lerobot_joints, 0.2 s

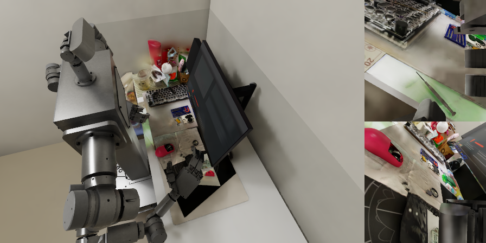R joints -132 95 -90 109 142 -54 73, 277 -213 143, 2 89 -45, -100 -2 -8, 110, tips -62 -34 151, -96 -159 147, -71 -178 144, -6 -90 64. L joints -13 -97 -98 110 -121 -78 12, 115 191 48, 44 22 -87, 83 -47 31, 37, tips -57 85 126, -62 129 121, -38 152 127, -11 105 32. Camera 181 -537 973, 16 55 -82, 96 -28 0
{"right_j1.pos": -131.7, "right_j2.pos": 95.3, "right_j3.pos": -90.3, "right_j4.pos": 109.1, "right_j5.pos": 142.5, "right_j6.pos": -54.1, "right_j7.pos": 72.8, "right_grip.pos": 89, "right_thumb_x.pos": -61.6, "right_thumb_y.pos": -34.2, "right_thumb_z.pos": 151.2, "right_index_x.pos": -95.5, "right_index_y.pos": -159.2, "right_index_z.pos": 147.3, "right_middle_x.pos": -70.7, "right_middle_y.pos": -178.4, "right_middle_z.pos": 144.2, "right_ring_x.pos": -5.6, "right_ring_y.pos": -90.0, "right_ring_z.pos": 63.6, "left_j1.pos": -12.9, "left_j2.pos": -97.0, "left_j3.pos": -97.7, "left_j4.pos": 110.2, "left_j5.pos": -121.5, "left_j6.pos": -77.9, "left_j7.pos": 12.2, "left_grip.pos": 29, "left_thumb_x.pos": -57.3, "left_thumb_y.pos": 85.3, "left_thumb_z.pos": 125.8, "left_index_x.pos": -61.8, "left_index_y.pos": 128.5, "left_index_z.pos": 121.4, "left_middle_x.pos": -38.4, "left_middle_y.pos": 152.3, "left_middle_z.pos": 126.7, "left_ring_x.pos": -11.2, "left_ring_y.pos": 104.9, "left_ring_z.pos": 31.9}

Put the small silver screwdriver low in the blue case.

{"right_j1.pos": -131.7, "right_j2.pos": 95.3, "right_j3.pos": -90.3, "right_j4.pos": 109.1, "right_j5.pos": 142.5, "right_j6.pos": -54.1, "right_j7.pos": 72.8, "right_grip.pos": 90, "right_thumb_x.pos": -61.8, "right_thumb_y.pos": -34.7, "right_thumb_z.pos": 151.2, "right_index_x.pos": -95.3, "right_index_y.pos": -158.9, "right_index_z.pos": 147.3, "right_middle_x.pos": -70.5, "right_middle_y.pos": -178.2, "right_middle_z.pos": 144.2, "right_ring_x.pos": -5.6, "right_ring_y.pos": -90.1, "right_ring_z.pos": 64.0, "left_j1.pos": -13.8, "left_j2.pos": -97.5, "left_j3.pos": -98.0, "left_j4.pos": 108.6, "left_j5.pos": -120.8, "left_j6.pos": -79.3, "left_j7.pos": 14.8, "left_grip.pos": 31, "left_thumb_x.pos": -57.3, "left_thumb_y.pos": 85.7, "left_thumb_z.pos": 125.5, "left_index_x.pos": -61.6, "left_index_y.pos": 128.1, "left_index_z.pos": 121.2, "left_middle_x.pos": -38.3, "left_middle_y.pos": 152.0, "left_middle_z.pos": 126.6, "left_ring_x.pos": -11.1, "left_ring_y.pos": 104.9, "left_ring_z.pos": 32.3}
